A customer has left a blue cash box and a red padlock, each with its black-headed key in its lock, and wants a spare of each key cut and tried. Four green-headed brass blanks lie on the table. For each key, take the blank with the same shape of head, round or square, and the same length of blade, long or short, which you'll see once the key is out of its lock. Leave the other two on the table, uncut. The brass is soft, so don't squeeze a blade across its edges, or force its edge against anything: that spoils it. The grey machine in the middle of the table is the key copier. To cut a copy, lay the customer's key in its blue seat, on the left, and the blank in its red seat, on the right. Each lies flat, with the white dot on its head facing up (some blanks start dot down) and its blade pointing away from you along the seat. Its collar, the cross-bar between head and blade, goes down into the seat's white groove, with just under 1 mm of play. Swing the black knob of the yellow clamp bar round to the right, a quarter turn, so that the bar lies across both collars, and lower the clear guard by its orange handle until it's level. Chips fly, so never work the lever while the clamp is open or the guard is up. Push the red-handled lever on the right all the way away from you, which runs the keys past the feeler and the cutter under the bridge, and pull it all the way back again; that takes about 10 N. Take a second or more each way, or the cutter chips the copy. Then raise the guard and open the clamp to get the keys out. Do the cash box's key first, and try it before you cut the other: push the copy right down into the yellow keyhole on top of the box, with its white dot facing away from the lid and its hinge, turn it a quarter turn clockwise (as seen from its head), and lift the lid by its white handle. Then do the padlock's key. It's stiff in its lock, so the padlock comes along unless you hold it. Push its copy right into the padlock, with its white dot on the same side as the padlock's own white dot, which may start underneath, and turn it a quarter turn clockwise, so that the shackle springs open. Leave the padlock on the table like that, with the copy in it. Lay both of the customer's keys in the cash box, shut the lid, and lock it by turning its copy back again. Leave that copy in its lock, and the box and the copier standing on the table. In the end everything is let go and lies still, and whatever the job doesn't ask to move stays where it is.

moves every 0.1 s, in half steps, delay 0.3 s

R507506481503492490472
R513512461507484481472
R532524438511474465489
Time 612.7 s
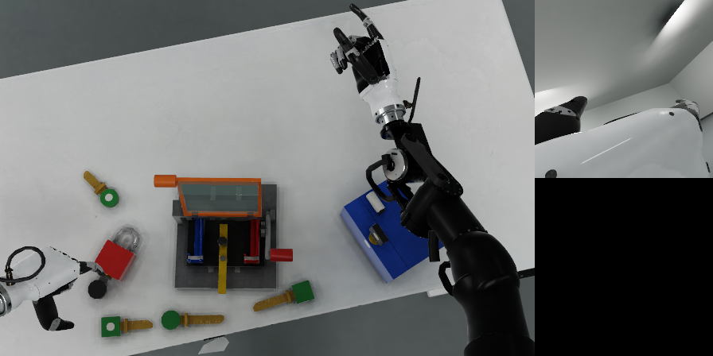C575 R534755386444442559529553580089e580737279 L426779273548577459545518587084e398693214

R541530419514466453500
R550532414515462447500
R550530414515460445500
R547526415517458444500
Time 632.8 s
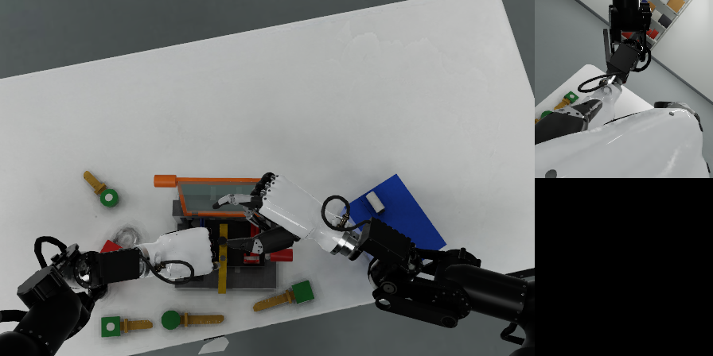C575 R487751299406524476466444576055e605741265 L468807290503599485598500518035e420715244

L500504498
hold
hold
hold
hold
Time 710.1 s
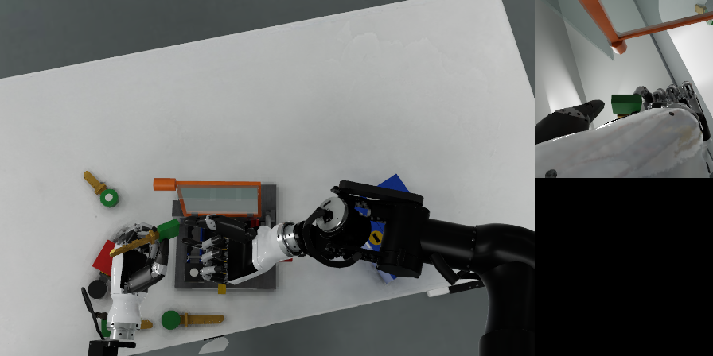C575 R470765300407499537484592463050e585726283 L460766298561443555450526583010e419745197

R490496501
R497500496
hold
hold
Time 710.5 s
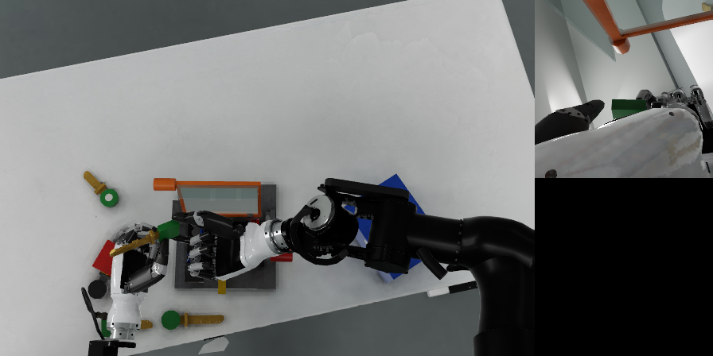C575 R466764301407498537484592465050e581723285 L460766298561443555450526583010e419745197

R498502498500498500460
R498502498500498500460
R500500500502500500469
R500498500502500500469
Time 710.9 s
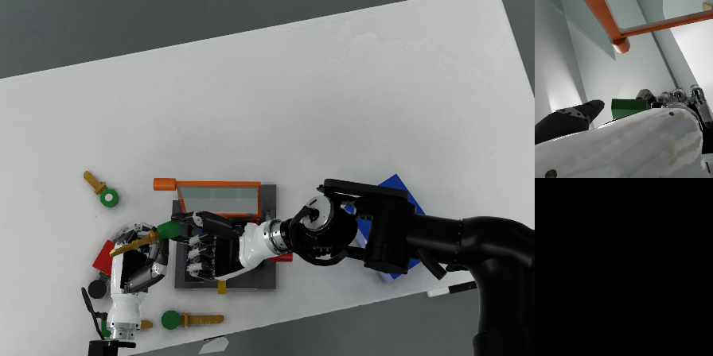C575 R466764301407498537484592465043e581723285 L460766298561443555450526583010e419745197

R500498500500500500469
hold
hold
hold
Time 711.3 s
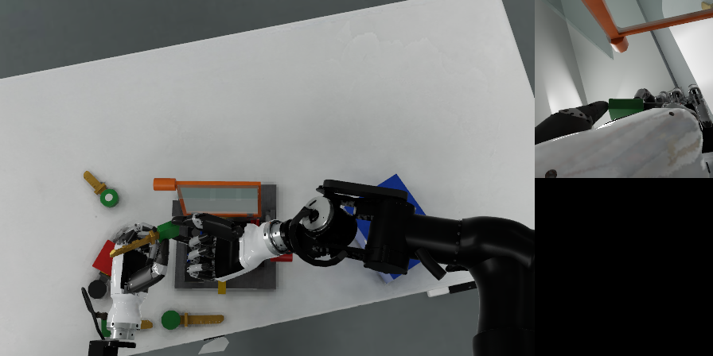C575 R466765301407498537484592465035e581723285 L460766298561443555450526583010e419745197

hold
L498500500498500500525
L498500500498500500525
L498500500500500500515
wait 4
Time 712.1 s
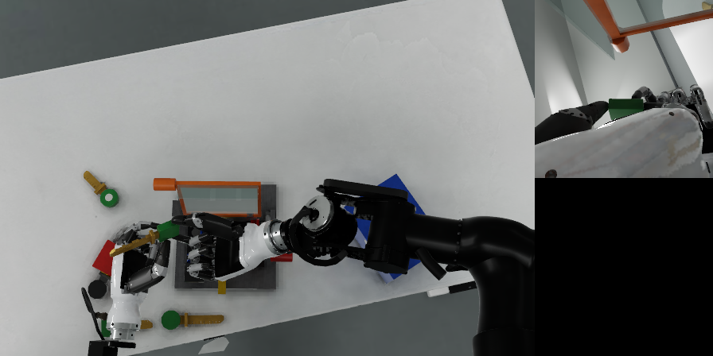C575 R466764301407498537484592465035e581723285 L460766298561444555450527583025e418745196

L485512488
L469524478
L426534494497500506500
Re495480507 L395534515496500512500e494494499
R520500501512492498490e511466507 L387522532498498514500e496498512
R542498505525486495490 L403528532493500509500
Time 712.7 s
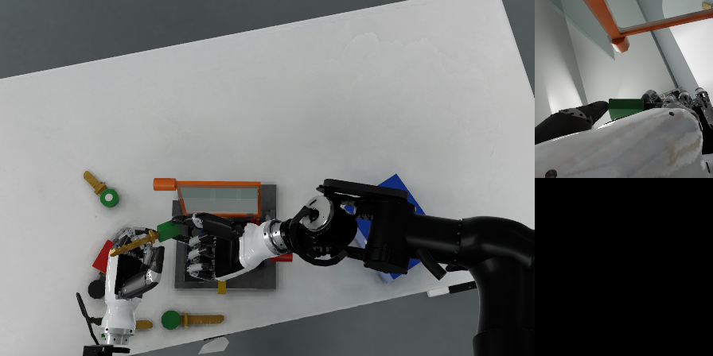C575 R466764301407498537484592465035e581722285 L455769295562443554451527583025e418745196

R570502507539478495490 L429514531497500508500
R588502505551470493490 L446502525499498508500
R600502509556468491490 L474500513e511510506
R599498511560466492490 L489498507e515514496
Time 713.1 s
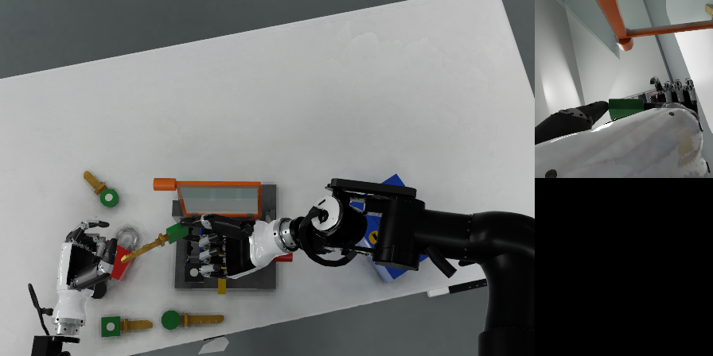C575 R471764300404496528488596476035e585717286 L435775300565449556449525582025e417743198

R595502510560466490490 L506510497
R590500508560466490490 L504506499
R586498505560466492490 L500504500
R586498507560466492490 L500502500
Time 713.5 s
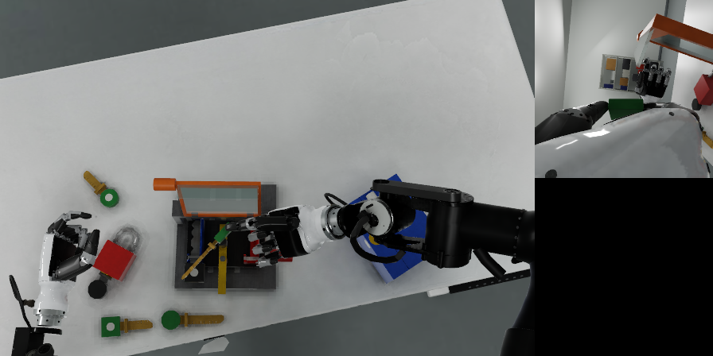C575 R490765301400495500495598517035e597708284 L429774303567451556448524582025e417744200

R586500507558466491490 Le515514494
R584498505558466491490 Le519516492
R586498505560466492490 L509508495
R586498503560466492490
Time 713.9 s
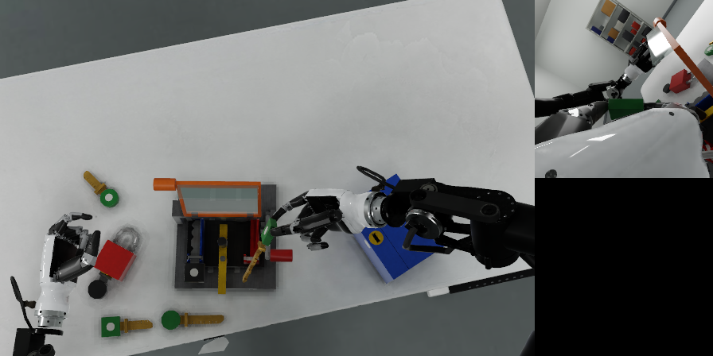C575 R507765302404509473491581558035e608700279 L429774303567451557448524582025e418745200

R588500503558468491490 L496498501
R591500502556468491490 L496498501
R598500503556466491490
R603500501558466491490 Le517514494
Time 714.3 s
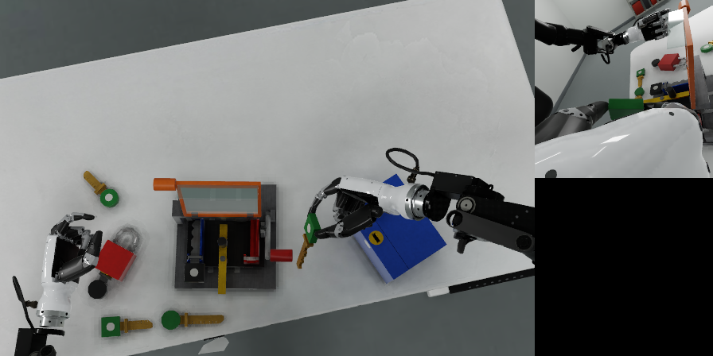C575 R524765302415532457476548584035e617695270 L430775303566451556448524582025e420746199

R598510503549472492490 Le519514494
R593520502543478494490 L506506497
R556534501523490497490
R524544499 L494496501
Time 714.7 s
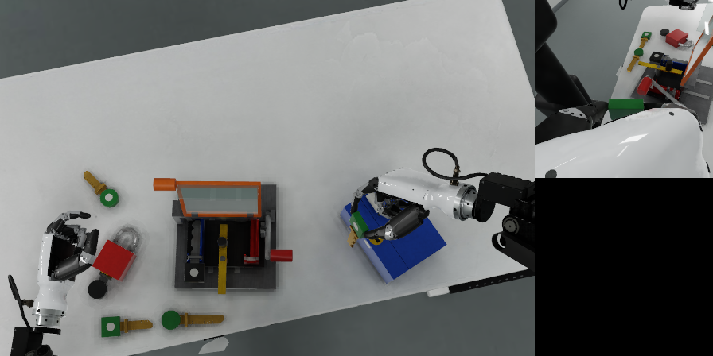C575 R542765303431557456453511588035e625692260 L429774303567451556448524582025e421747199

R505530495 L496498501
R501514492
R501504496
R502502496
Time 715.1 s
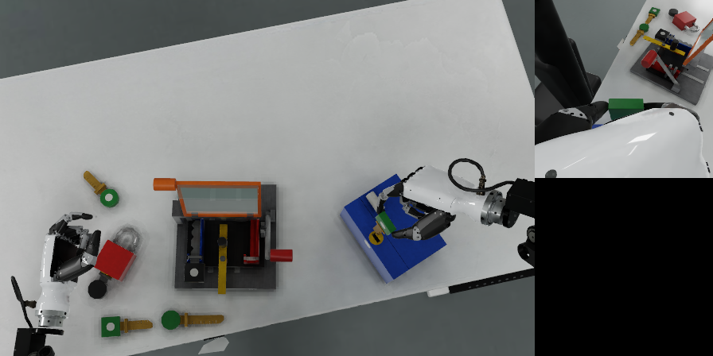C575 R552771303435565460447498585035e627693257 L429775303566451557448524582025e422748198

R502502496
R502502496
hold
hold
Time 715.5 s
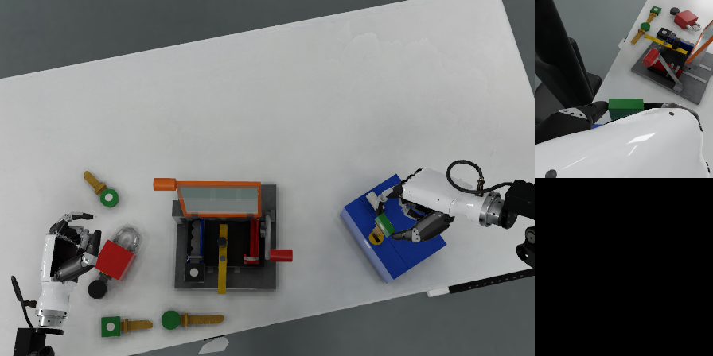C575 R552772303435565460447499585035e627693257 L430775303566451556448524582025e422748198

hold
hold
R502504500498498498490
R502506500
